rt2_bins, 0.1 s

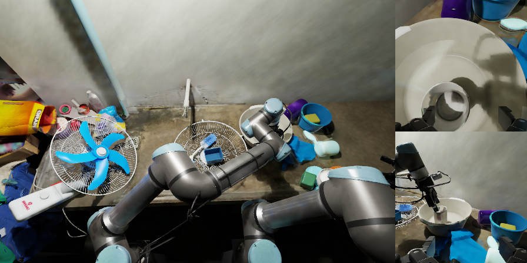R 315 -771 313, 79 48 -38, 52 -85 0, 87. L 596 -447 147, 21 -27 -94, -78 -62 0, 88. Camera 5 -29 1058, 55 -2 -84, -3 -100 0

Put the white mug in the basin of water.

0 128 128 128 128 128 128 0 122 135 154 124 124 128 0
